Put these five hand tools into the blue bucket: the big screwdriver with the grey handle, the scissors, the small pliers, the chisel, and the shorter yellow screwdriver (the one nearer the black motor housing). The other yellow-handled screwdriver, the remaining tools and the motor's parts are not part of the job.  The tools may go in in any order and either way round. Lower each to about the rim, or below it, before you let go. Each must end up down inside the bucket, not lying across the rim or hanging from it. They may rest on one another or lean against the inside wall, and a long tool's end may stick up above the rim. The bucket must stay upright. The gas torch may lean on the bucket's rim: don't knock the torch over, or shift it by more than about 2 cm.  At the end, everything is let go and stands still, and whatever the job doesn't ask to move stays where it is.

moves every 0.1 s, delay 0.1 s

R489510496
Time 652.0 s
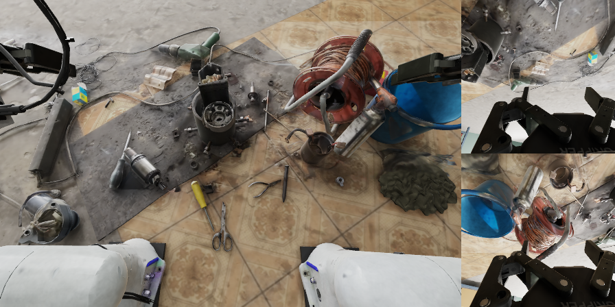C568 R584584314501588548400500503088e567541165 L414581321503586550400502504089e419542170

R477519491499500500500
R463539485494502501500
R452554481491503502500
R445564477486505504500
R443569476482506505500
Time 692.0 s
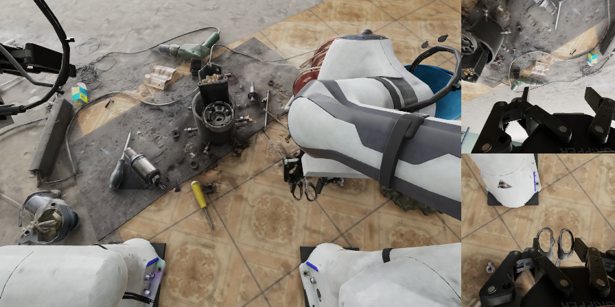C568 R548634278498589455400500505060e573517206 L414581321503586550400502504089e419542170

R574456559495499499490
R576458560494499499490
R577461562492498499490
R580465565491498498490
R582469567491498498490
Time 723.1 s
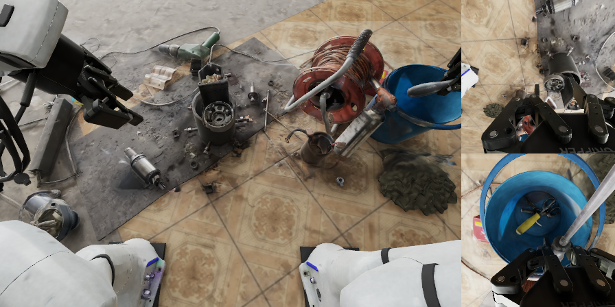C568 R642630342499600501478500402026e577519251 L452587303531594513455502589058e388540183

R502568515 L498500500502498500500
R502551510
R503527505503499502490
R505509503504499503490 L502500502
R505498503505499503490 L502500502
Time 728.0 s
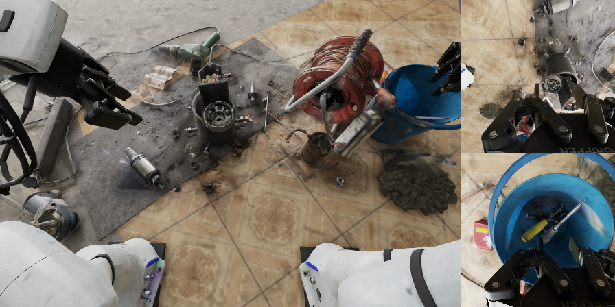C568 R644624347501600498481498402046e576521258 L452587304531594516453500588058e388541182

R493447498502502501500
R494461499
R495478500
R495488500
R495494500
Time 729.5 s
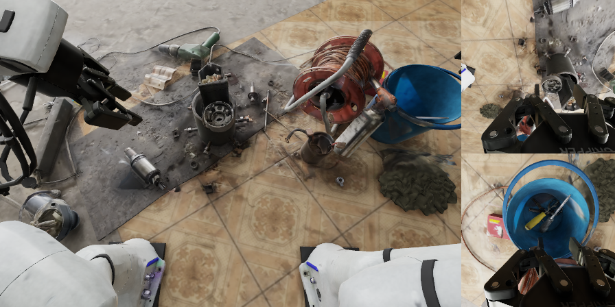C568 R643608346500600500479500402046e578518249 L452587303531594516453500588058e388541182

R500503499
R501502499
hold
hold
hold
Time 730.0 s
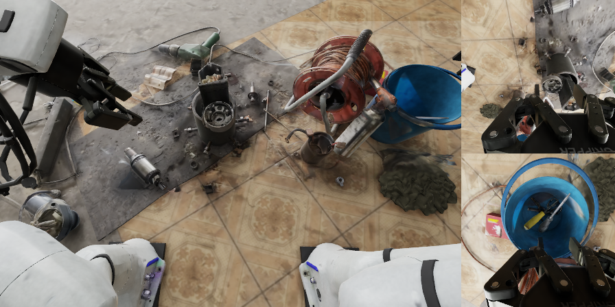C568 R642609346500600500479500402046e578518249 L452587303531594516453501588058e388541182

hold
hold
hold
hold
hold
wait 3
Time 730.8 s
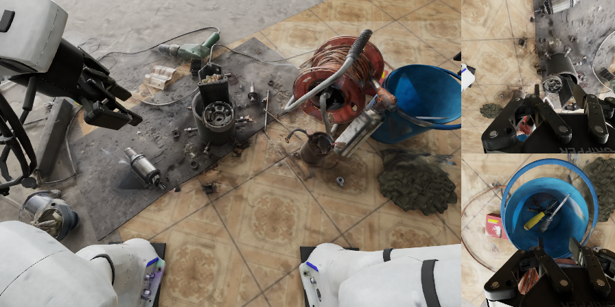C568 R643609346500600500479500402046e578518249 L452587303531594516453501588058e388541182

hold
hold
hold
hold
hold
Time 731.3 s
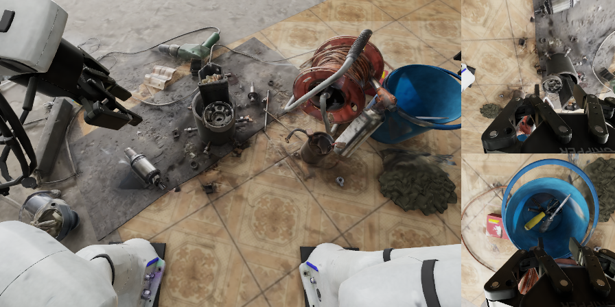C568 R643609346500600500479500402046e578518249 L452587303531594516453501588058e388541182

done
